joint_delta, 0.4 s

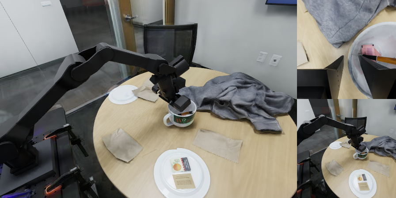R joints -2 149 121 -42 -3 -7, 570 -16 67, 34 4 -94, 9 -100 -1, 31. Camera 239 -421 531, 35 69 -63, 86 -51 -8

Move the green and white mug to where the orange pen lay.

R500433475463499495498
